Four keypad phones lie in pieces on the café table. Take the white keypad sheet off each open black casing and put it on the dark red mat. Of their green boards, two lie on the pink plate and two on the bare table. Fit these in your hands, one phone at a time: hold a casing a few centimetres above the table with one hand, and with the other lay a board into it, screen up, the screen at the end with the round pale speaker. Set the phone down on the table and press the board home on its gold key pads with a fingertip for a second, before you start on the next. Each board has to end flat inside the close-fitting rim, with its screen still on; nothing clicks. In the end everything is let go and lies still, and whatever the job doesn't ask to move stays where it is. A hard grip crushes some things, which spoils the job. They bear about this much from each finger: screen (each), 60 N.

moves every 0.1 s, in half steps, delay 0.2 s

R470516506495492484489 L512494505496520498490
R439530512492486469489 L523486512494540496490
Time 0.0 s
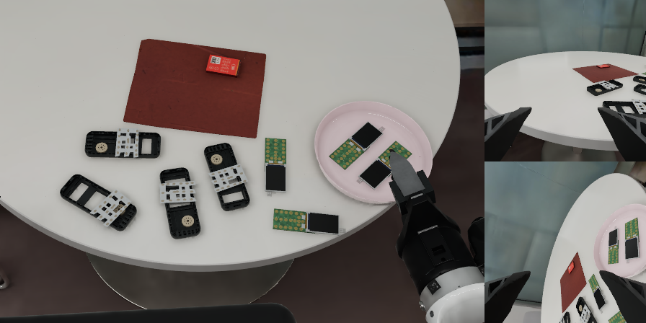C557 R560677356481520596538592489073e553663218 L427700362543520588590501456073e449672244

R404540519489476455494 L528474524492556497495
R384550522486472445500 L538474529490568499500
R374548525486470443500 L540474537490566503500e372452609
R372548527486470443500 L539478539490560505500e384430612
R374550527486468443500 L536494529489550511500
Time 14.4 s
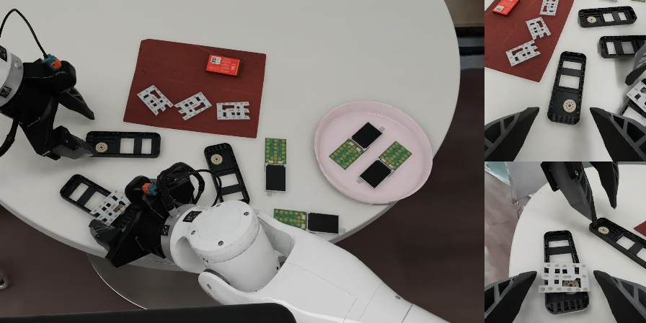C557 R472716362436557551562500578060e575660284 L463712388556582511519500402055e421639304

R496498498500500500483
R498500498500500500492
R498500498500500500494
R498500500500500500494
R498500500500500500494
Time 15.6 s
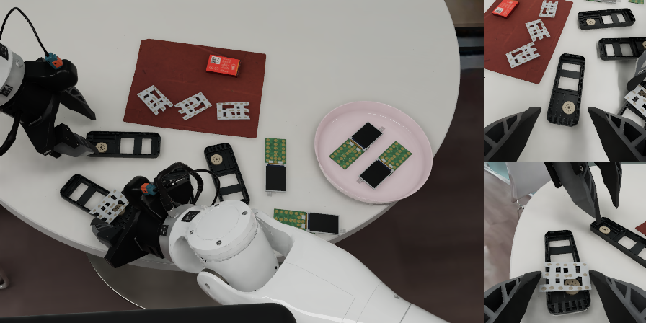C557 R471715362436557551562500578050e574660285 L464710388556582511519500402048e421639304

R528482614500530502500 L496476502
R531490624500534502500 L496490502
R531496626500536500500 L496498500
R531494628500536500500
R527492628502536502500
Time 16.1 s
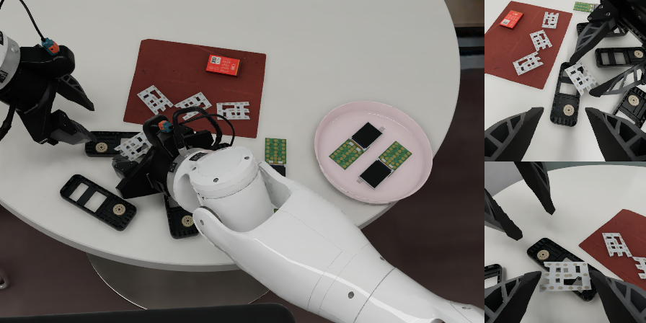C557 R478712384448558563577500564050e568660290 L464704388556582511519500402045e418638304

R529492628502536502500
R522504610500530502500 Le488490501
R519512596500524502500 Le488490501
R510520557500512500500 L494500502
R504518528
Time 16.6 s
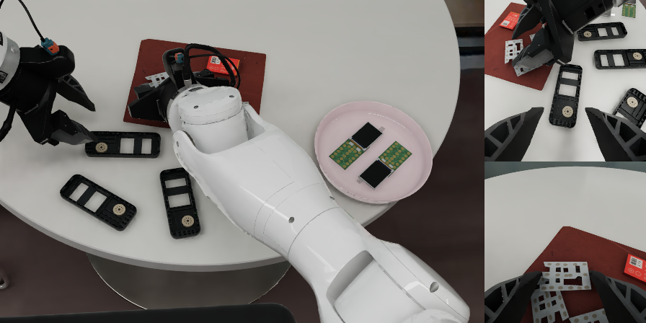C557 R487713418471557577594500535050e547654304 L464704388557582511519499402045e417637304

R499512510
hold
R498498502500500502514
R498498500500500502510
hold
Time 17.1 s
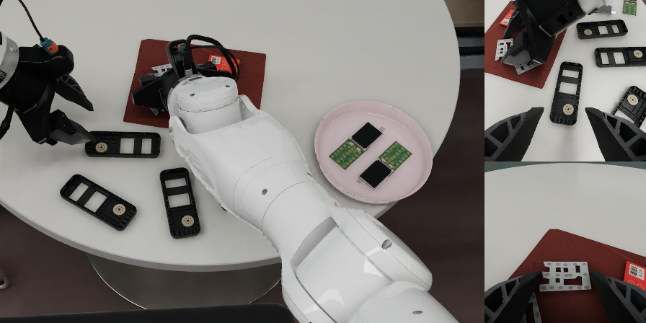C557 R489717424474557578595500532050e538648309 L463704388556582511519500402045e417637304

hold
hold
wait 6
R501492492
R503482484
R507476452500502500494
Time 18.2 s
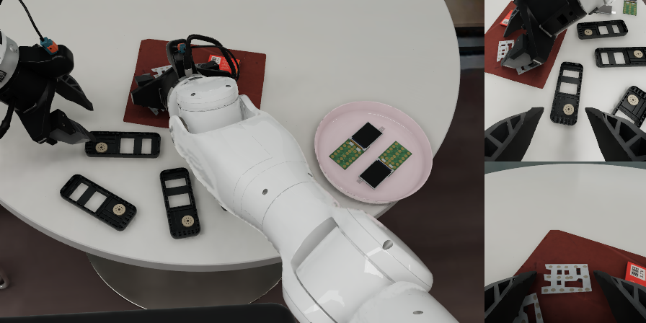C557 R488716424474557578595500532060e539650308 L463704388556582511519500402045e417636304

R511474423500504500494
R509490392
R512502379500504502500
R515508371 L517494493
R511506370498504500500 L533486488500502504500
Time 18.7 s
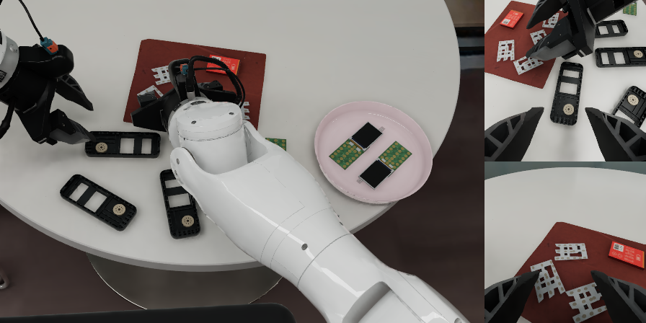C557 R491710407477557579596500529054e553660295 L463704388556582511519500402045e417637304

R515506373 L570490473499508510500
R511506372500504502500 L599496463501512516500
R515508375e533516400 L621500454501516516500
R511508372498504500500e529510400 L628500453499516516500e545498521
R513506397 L628498453499514518500e556492526
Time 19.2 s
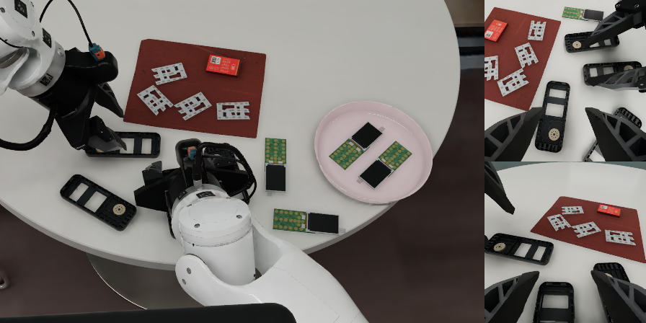C557 R495710375480557580597500524054e566668272 L478702383549587509516501401045e419638304

R506504418 L627494455501516520500
R503502458 L629496455501516518500
R499504484 L630496453499516518500
L628498453499514518500
L629498455499514518500
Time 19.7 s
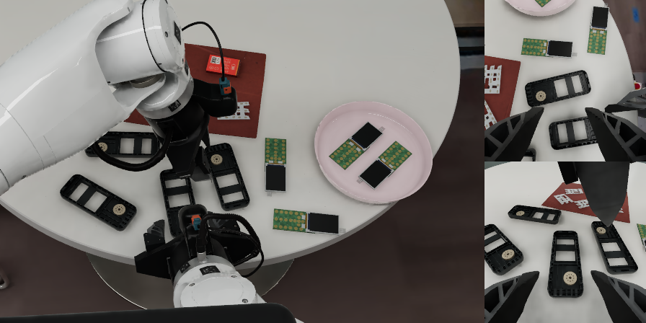C557 R497711356482558580597500522054e571669257 L505702373535594503506501400045e432637309

L619520456499512514500
L609540461499510510500
L572548469498506504500
L548540475
L519524487
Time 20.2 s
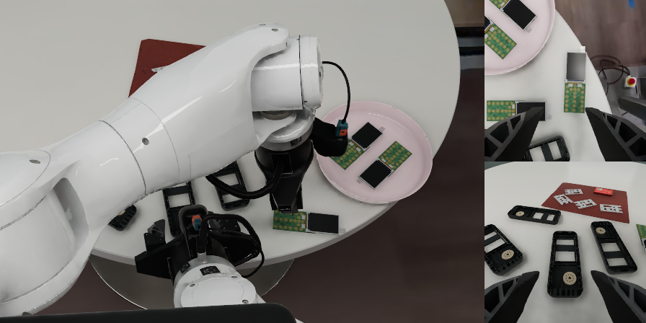C557 R497711356482557580598500522054e571669257 L533707363521598500497501400045e461632311

L511506491
L504500496
L504500498
L504500498
L504500498
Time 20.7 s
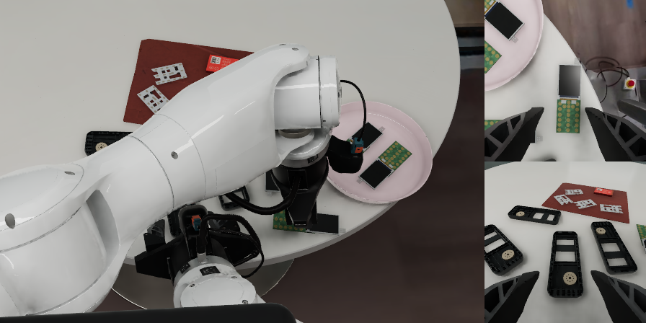C557 R497711356482557580597500522054e571669257 L539712361521598499496500400045e468632309

hold
hold
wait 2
R500512500 L496506496500502500500
R500526500 L494514494500506500500
R500532500 L490520495
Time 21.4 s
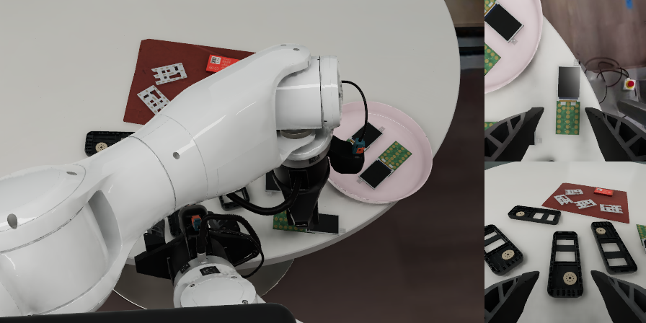C557 R497711356482557580597500522054e571669257 L539712360521598499495500400045e468632308

R500526500 L490524497
R498514502 L492526499
R498508502 L494524500
R496502502 L500514498
L500508498
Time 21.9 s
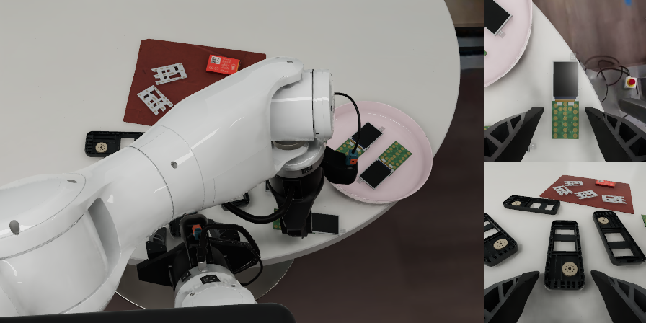C557 R497717356482557580598499522054e571669257 L538717359521598498493500400045e468634307

L500504500
hold
hold
hold
R500500500500502502476 L498502498500500502482
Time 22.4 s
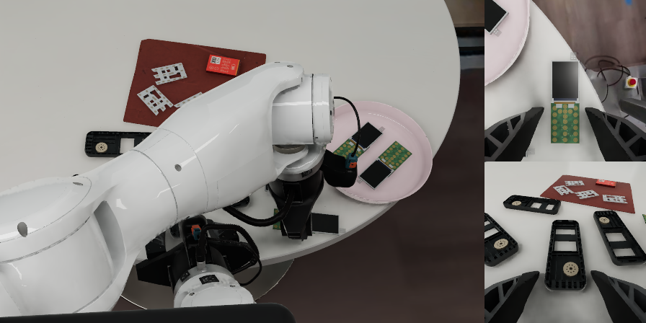C557 R497717356482557580597500522054e571669257 L539718359521598498493500400045e469634307

R500498500500502500476 L498500498500500502482
R502500500500500500488 L498500498500500500490
R500500500500500500489 L498500500500500500494
R502500500500500500489 L496502502500500500495
R502500500500500500489 L498500502500500500495
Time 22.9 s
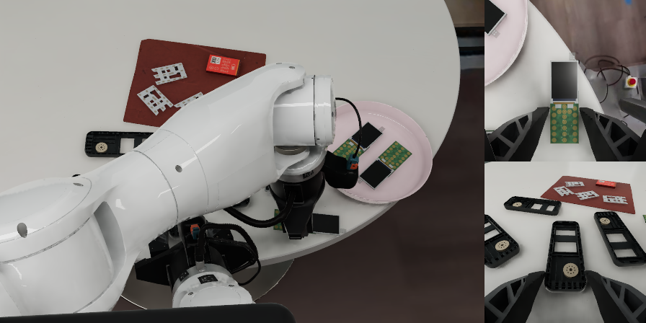C557 R497717356482557580598500522042e570669257 L539718359521598498492500400032e469634307

L498500502500500502505
hold
hold
hold
hold
R492490495 L490488499
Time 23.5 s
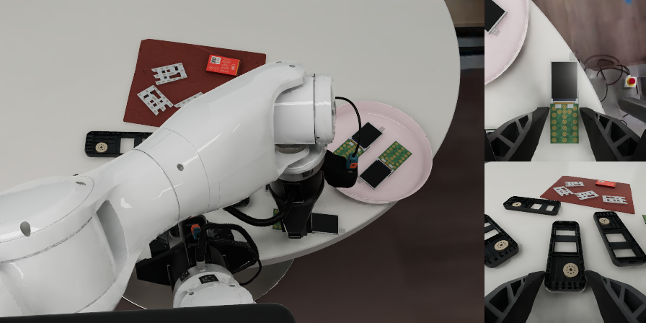C557 R497717356482557580598500522042e570669257 L539718359520598498492500400032e469634307

R487480491 L482474499
R462462475500488500490 L470456502
R443452462500476502490 L464442503
R446460466502472502490 L459436507
R458474473502474500490 L458436505
R479486487502486498490 L458434505
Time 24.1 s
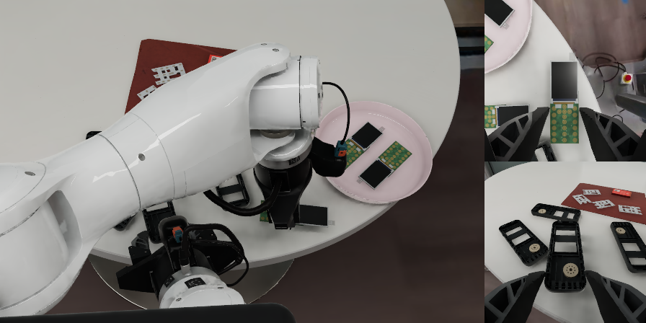C557 R489710350473557577595501533042e571669257 L532709358520598498492499400032e458634310

R494492498 L456434505
L441436506502514496500
L427438507502528494500
L409458514501546492500e417450510
L403476515501562490500e423450507
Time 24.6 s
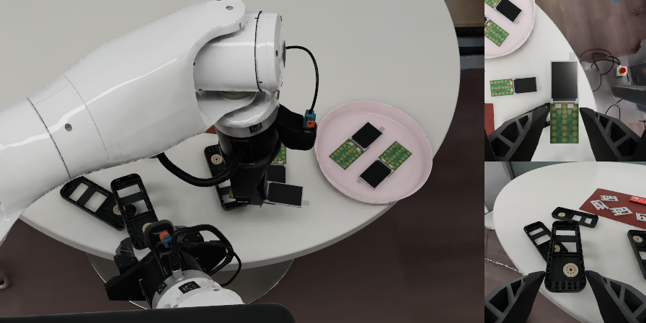C557 R485707347466557575591500541042e573668258 L519694358521598496484500401032e442629314

L392488521504564494500
L399492517503566492500
L403494513501566492500
L403496513499564492500e472468500
L425520505499552492500e482476501
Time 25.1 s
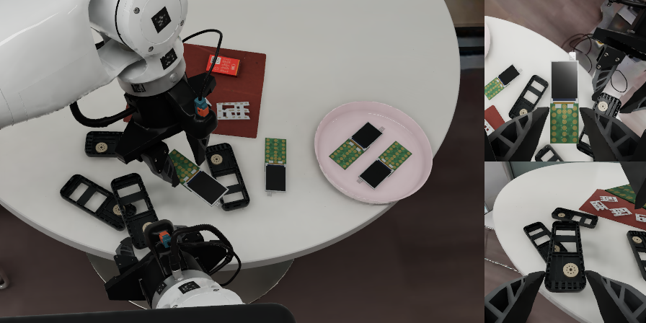C557 R485707348467557575591500541042e573668258 L495689360523596483430504429032e426621315

L438542500502540496500
L471552486500524498500
L495552486498506500500
L507538486e504494502
L509526489e504482506
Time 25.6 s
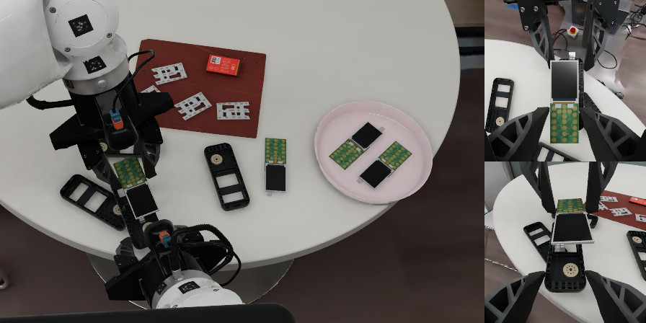C557 R485707348467557575591500541042e573668258 L480698360520595475409508460032e422619314

L502508498
hold
L506496500
L506496500
L504498500
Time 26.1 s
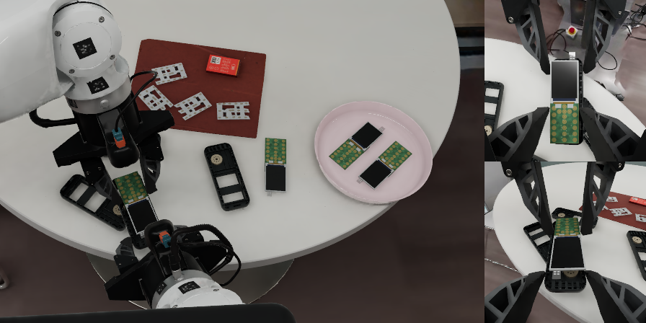C557 R485707348467557575591500541042e573668258 L480703358520594474409508460032e422619314

hold
hold
hold
L500506500
L498512498
L496516496
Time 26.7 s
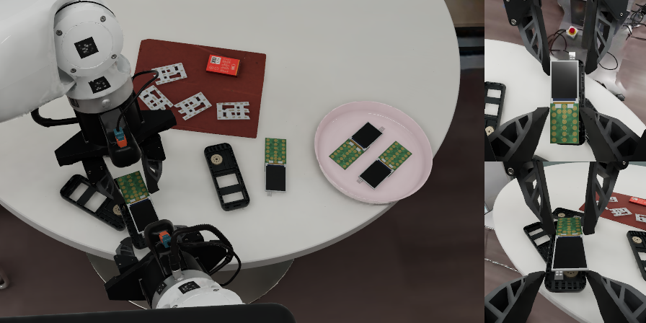C557 R485707348467557575591500541042e573668258 L481702358520594474409508460032e423618314

L496516498e498488502
L494510498e496480504
L488502499
L490502499
L488502499
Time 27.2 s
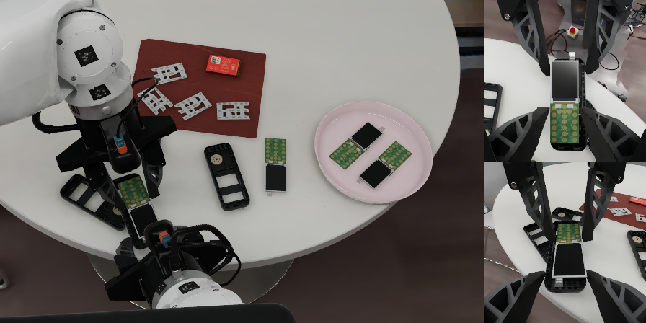C557 R485707348467557575591500541042e573668258 L481705358521594474409509460032e423617315

L492502499500500506500
L494504502495502512500e531482514
L500504506495502512500e541480517
L499502512499502512500
L497500508
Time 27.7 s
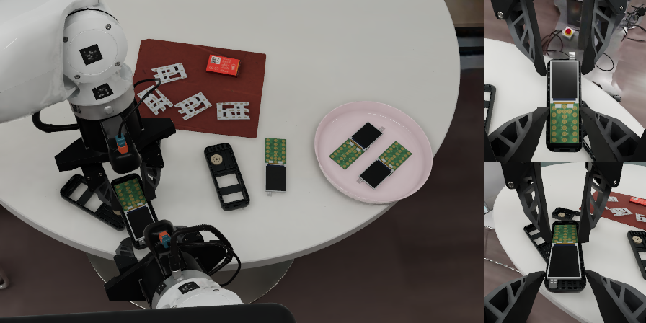C557 R485707347467557575591500541042e573668258 L480705357517594472408505461032e425615316

L500500506
L498500504
Le502490502
Le502490502
L496500502
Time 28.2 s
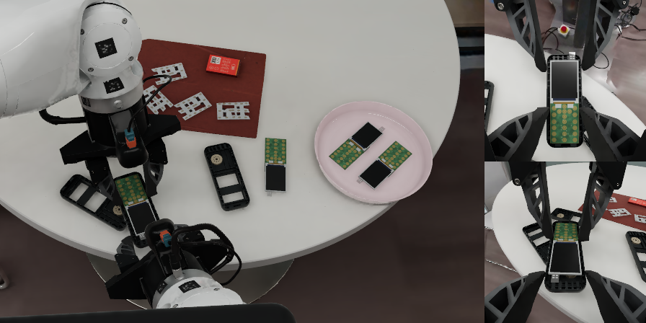C557 R485707348467557576591500540042e573668258 L480705359512595471408500462032e430614317

hold
hold
hold
hold
L498500502500498500514
L498500502500498500508
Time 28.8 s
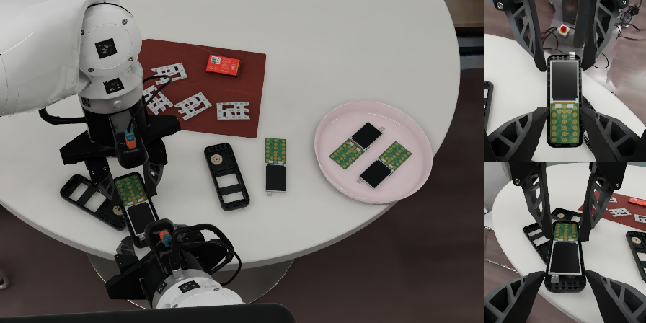C557 R485707348467557575591500541042e573668258 L480706359512595471408500462032e430613318

L500498500
L500496498
R515504511500508500490 L498488504e506478504
R527510520500514500490 L495482510e508474507
R542522529500522500490 L495454510502502500504
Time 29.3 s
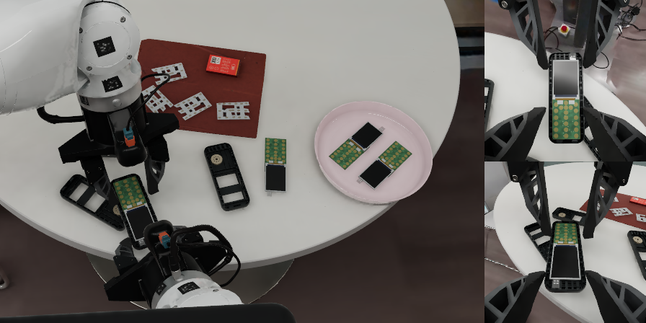C557 R485707348467557575592500540042e573668258 L480705359513595471408500461040e430612318

R552530536498528500490 L502432502
R542536529498520500490 L504434498
R529536520500512500490 L507448492
R519530511500506500490 L505474492e500466500
R510518507 L502490498e510472503
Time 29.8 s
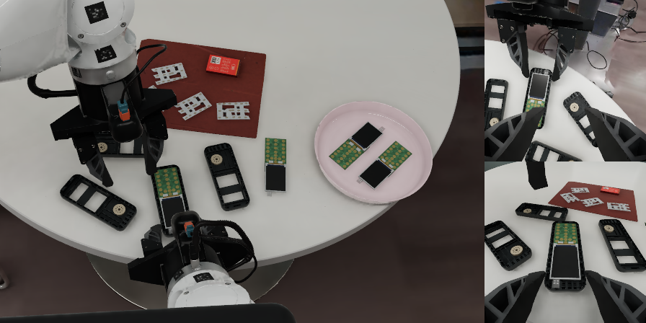C557 R495714355480557580597500524042e571669257 L479693360513595471408501461044e428604318

R504508504
R504502502
R502500502500500500514 L504500496
R502502502500500500510 L504500496
R502502502500500498505 Le514486503
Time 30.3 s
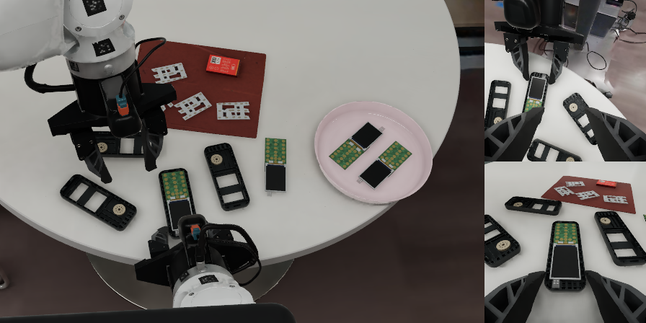C557 R497717356482557580597500522042e571669257 L479690359513595472408501461044e427599318

Le512486503
L496500502
hold
hold
hold
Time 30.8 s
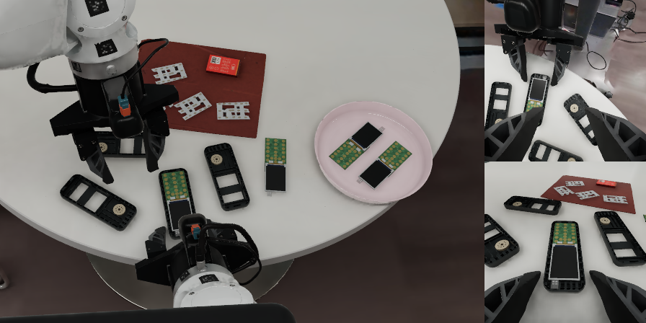C557 R497717356482557580597500522051e571669257 L480690359513595472408501462044e428598318

hold
hold
hold
hold
R500486500
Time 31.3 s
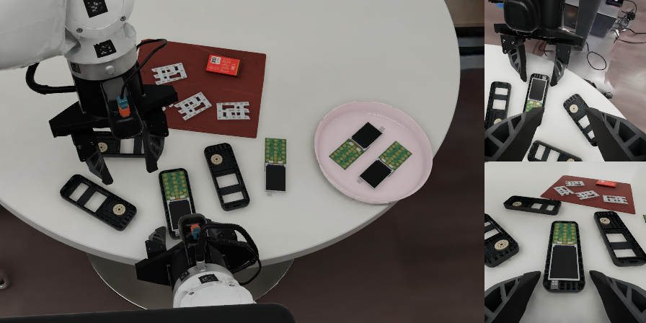C557 R497717356482557580597500522051e570669257 L479690359513595471408501461044e428597318

R500472500
R497472514
R496484526
R488490553500502502460
R481496575500502502460
R483500571502500502464
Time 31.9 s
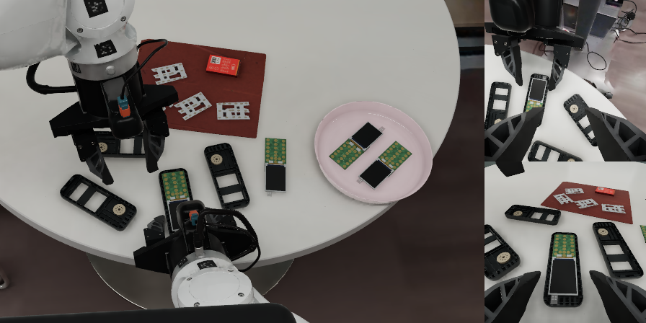C557 R497713358482557580597499522051e570669259 L480690359513595471408501461044e428597318

R488504553502500502483
R494510530
R497510514
R500512502
R498512498
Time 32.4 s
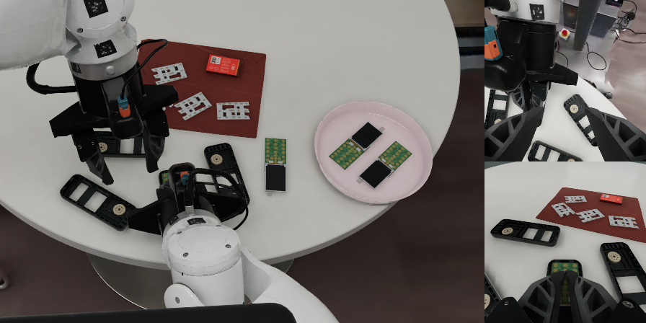C557 R493714372482557580598500522000e563670268 L480690359513595471408501461044e428597318

R498510496
R500514494
R500512494
R500512494
R500512494
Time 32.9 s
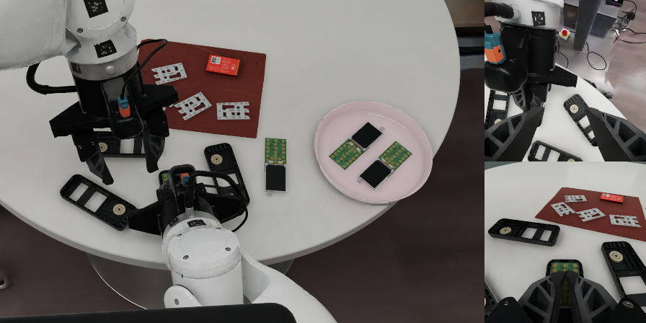C557 R493715373482556581598500521000e563670268 L480690359513595471408501461044e428598318

R501512492
R503512492
R502512494
R500510494
R500510494
R502510494
R502510494
R500510494
R500510494
R502510494
R502498494 L490512505496486498514
R500484494 L479522513492472493514
R510480499 L457540519491452489507
R519476509500502500500 L446550522489440487500
R551480522492510499540 L438554522485436487500
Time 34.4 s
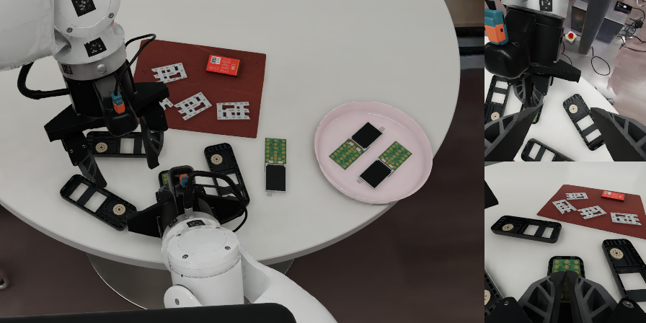C557 R493715371482558580597500522000e563670268 L478693361521593471414503449057e426600318

R576480533486516499540 L440554522485434485500
R597480545482520499533 L442556522485436485500
R607484550480522499513 L440556520485438485500
R607484550482522499500 L453546515489448489500
R605486547482522499500 L459536509491460491500
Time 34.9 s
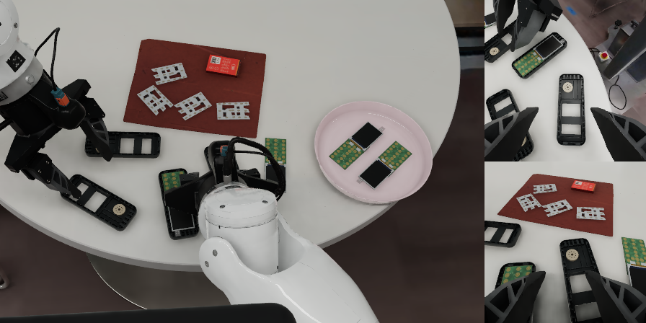C557 R507714375489567573599501514041e565669269 L466704366545586478451503413057e416611314

R581486540486518499500 L480518505496480496500
R556486532490514499500 L488508501498494500500
R525490518496506502500e512488523
R507488511e517490515
R506492506
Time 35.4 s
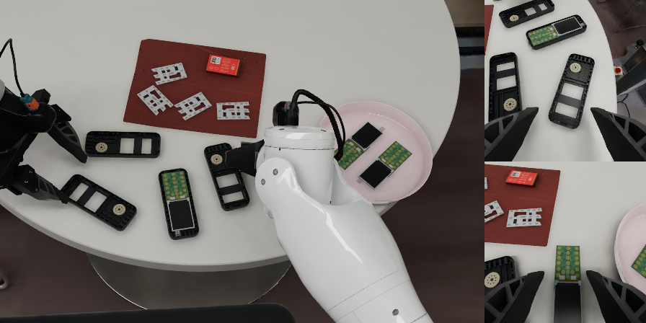C557 R530713384502579561600499498044e564668276 L459711369556582487478500402057e412617310

R502492506
R502490506
R502492506
R500492504
R502496502
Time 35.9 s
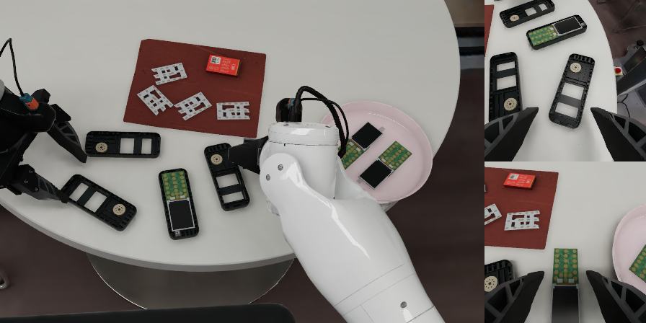C557 R530712385501579561600500497044e567666278 L459711369556582487478500402057e412617310

hold
hold
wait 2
R500512500 L498514498
R500526500 L496528496
R502532498 L498532494
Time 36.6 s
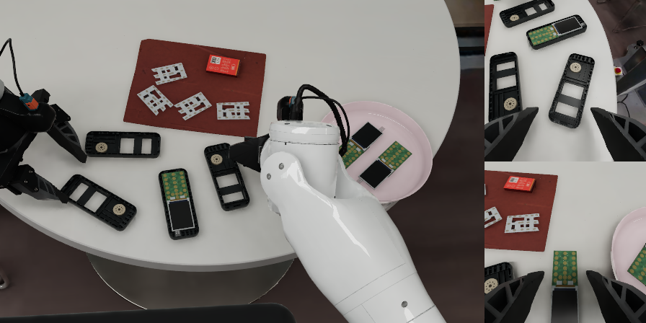C557 R530712385501579562600501497044e567666278 L459712369556582487478500402057e412617310

R502528498 L500528496
R500518498e517490511 L500518498
R500510498e519488513 L500512500
R504504500 L500504502
R504504500
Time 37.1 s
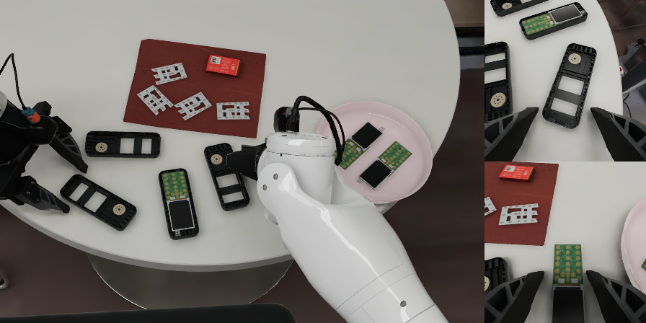C557 R530717385501579562600501497044e569666278 L458717369556582487478500402057e414621310

R502502498
hold
R500502498500502498482e513492509 L500500500500500500476
R500500498500502498482e515490511 L500498500500500500476
R500500498498498498490 L500498500500500500487
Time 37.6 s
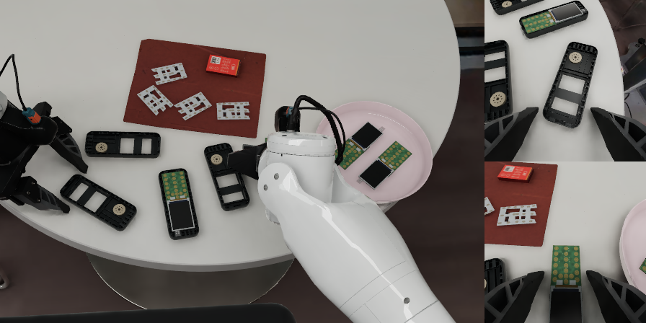C557 R530717386502579562600501496040e570665279 L458718369556582487478500402052e415621310

R502500500500500500494 L498500500500498500488
R500502500500500500494 L498500500500498500488
R502502500500502500494
R502500498500502500504
R500500498
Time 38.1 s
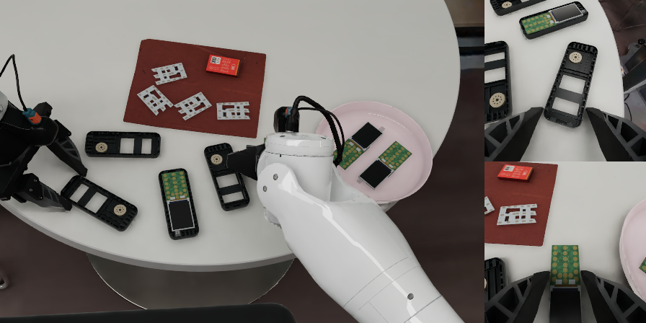C557 R530717386502579562600500497032e571664280 L459718368556582487478500402047e415621310

hold
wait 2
R490490499500498500500
R480478497
R446460492500480498500 L502490506
R415448488498462498500 L503482510
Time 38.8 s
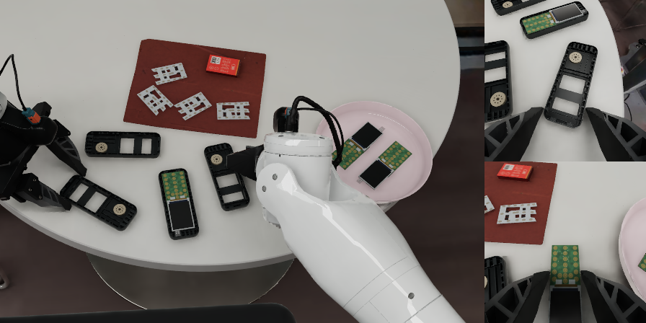C557 R530717385503579561600499496032e572663282 L458718369556582488479500402047e415621310

R391448484498444494500e521466550 L512464529502498500490
R381454484499432492500e529448570 L521452544502496500490
R383456484501426490500 L525458546502496500490
R385454486501428490500 L521470538500496500490
R385456486501428488500 L515486519
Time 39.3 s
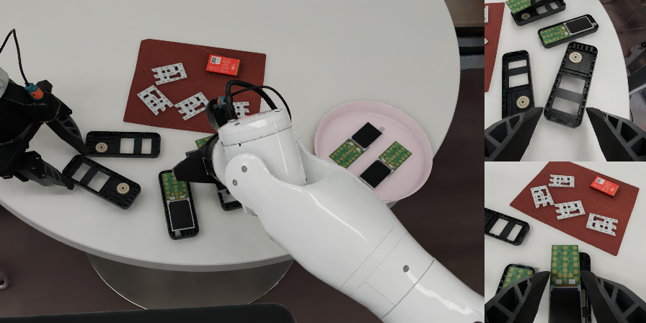C557 R504707379478582554591496542032e574656292 L460711375556582489481500402047e417619312

R380456490501428490500e475396606 L510496507
R396472499501444492500e457402595 L504502498
R417486514505458490500 L504502498
R445502512504478494500 L504502498
R469506514504492498500 L504500498
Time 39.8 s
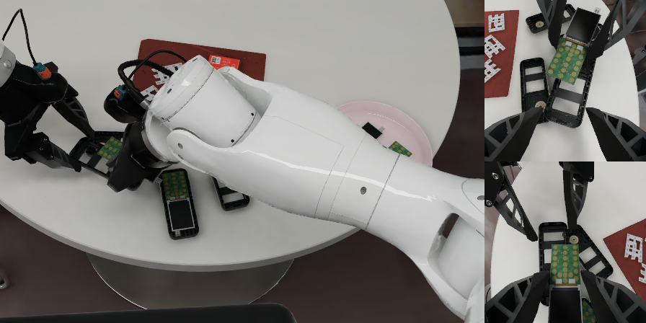C557 R475701374458585531551493586032e569637313 L462708378556582490483500401047e421619314

R487506507e487486511
R494500504e495486508
R498496504
R496496502
R496496502
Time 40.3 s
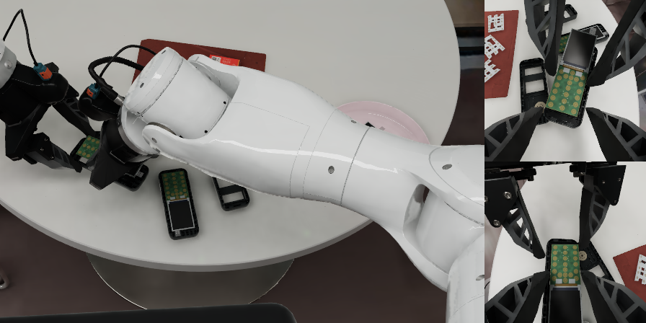C557 R469702375457585530545491589032e563632318 L462708378556582490483500401047e421619314

R496496502
R496498500
R498498500
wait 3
R498506500
R498514500500502502500
R500518498
R502516498e498488506
R500508498e499480510
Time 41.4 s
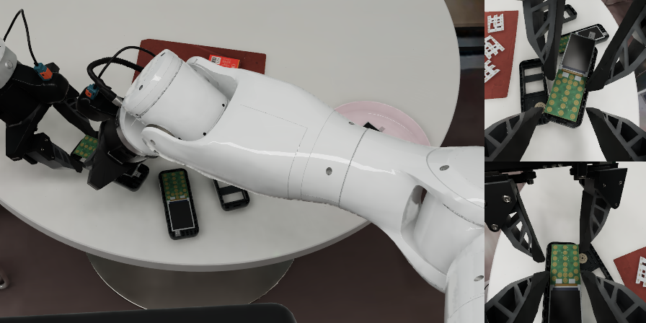C557 R468703376456585530545491589032e563632318 L462708378556582490483500402047e421619314

R502502498
R498500496
R498502494
R500504496494500502500
R500506498486502505500e495480510
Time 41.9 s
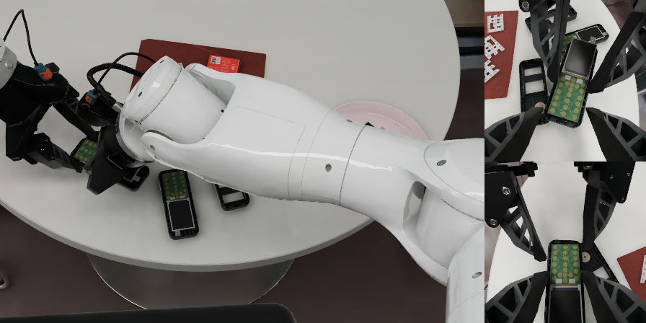C557 R468704375457585531545491589032e563631318 L462708378556582490483500402047e421619314

R498504502488502505500e493476514
R498502506494500504500
R496500506
R496500504
R496500502
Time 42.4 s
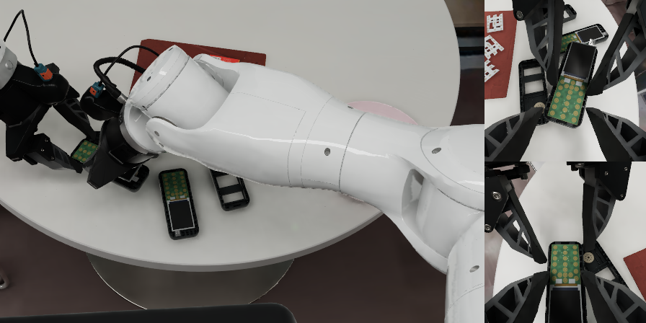C557 R468705375454585525546500589032e561628320 L462708378556582490483500402047e421619314

Re496490506
Re496490506
hold
hold
hold
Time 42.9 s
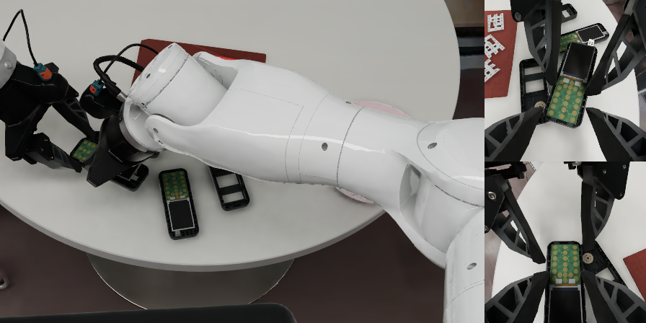C557 R468705376454585524547500588032e561627321 L462708378556582490483500401047e421619314

R498500500500500500514
R498498500500500500508
hold
R504498500 L496502502
R512490497e510478505 L491512485500502500490
